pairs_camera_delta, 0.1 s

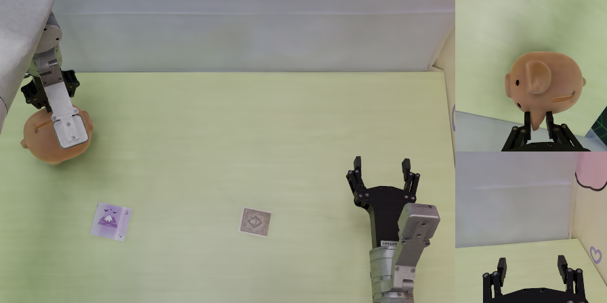R 245 26 886, 4 -90 43, 100 4 -1, 70. L -297 -86 962, -15 37 92, -88 37 -29, 21. Camera 1027, 0 -30 -95

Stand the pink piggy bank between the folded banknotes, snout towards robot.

R: position x=+0 y=+0 z=+0 rotation rx=+0.0 ry=+0.0 rz=+0.0 grip=+1 | L: position x=+20 y=+10 z=-5 rotation rx=+0.0 ry=+2.0 rz=+6.5 grip=-21
